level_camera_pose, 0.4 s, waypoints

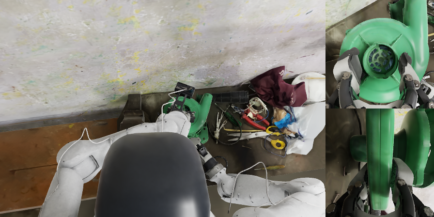R 109 1128 319, -61 4 79, 0 -100 5, 32. L 74 997 407, 21 79 57, 94 0 -35, 63. Camera 1208, -1 92 39, 100 1 0
R527782330439504579500400505032 L518749352521579557594500465063

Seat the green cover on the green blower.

R527782330439504579500400505001 L519753351519578560594503467022
